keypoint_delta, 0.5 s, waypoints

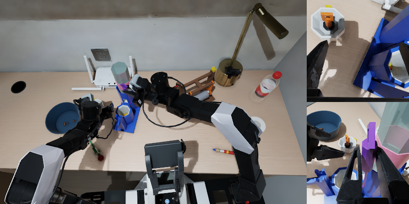R -135 602 376, -90 24 37, 37 -8 93, 16. L -259 706 350, -6 62 79, 96 -18 22, 84. Camera 851, -4 88 46, 100 5 0

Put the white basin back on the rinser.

R569556453575501618581505576 L458529560474563458468528434
